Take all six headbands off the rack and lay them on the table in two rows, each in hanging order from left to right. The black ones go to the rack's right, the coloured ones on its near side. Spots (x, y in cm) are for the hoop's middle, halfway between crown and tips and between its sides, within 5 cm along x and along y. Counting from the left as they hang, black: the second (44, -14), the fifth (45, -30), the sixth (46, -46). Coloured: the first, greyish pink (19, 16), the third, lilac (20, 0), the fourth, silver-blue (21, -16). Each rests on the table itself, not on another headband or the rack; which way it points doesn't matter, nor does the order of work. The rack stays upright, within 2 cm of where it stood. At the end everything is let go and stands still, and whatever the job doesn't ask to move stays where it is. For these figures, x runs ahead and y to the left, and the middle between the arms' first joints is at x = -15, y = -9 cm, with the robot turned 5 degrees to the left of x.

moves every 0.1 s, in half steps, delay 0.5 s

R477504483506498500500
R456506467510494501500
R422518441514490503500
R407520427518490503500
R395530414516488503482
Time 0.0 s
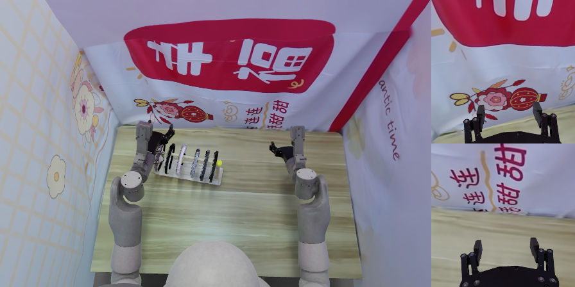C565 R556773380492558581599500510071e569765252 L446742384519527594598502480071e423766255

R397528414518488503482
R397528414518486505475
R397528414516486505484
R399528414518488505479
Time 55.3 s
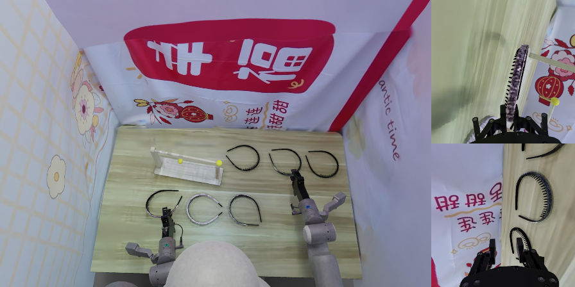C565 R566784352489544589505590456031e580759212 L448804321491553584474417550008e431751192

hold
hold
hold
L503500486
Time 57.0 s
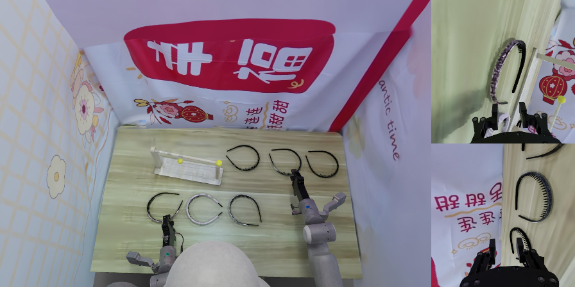C565 R566784352489544589505590456031e580759212 L449804313491552585474417549031e427745186

L503478480512500501500
L503502490
L500502498
hold
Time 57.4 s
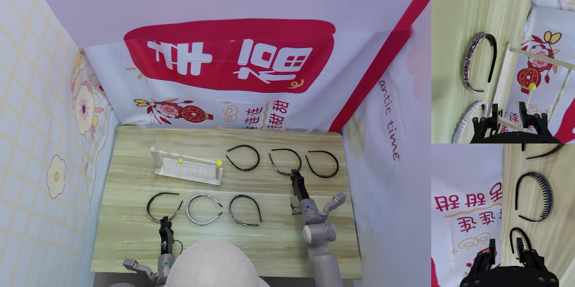C565 R566784352489544589505590456031e580759212 L449788308490536593476409533031e425737181

hold
hold
hold
hold
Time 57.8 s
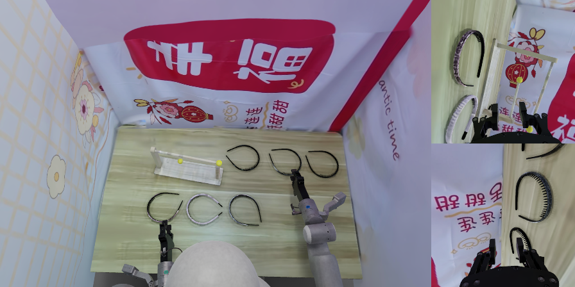C565 R566784352489544589505590456031e580759212 L450785305490531595476407528031e425733178

hold
hold
hold
hold
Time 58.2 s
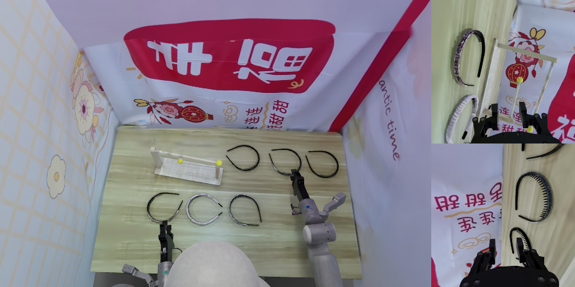C565 R566784352489544589505590456031e580759212 L450785305490531595476407528031e425733178

hold
hold
hold
hold
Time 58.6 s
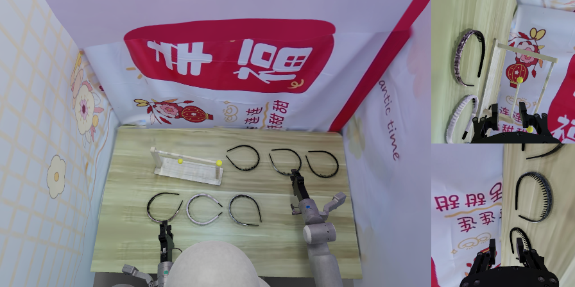C565 R566784352489544589505590456031e580759212 L450785305490531595476407528031e425733178

done
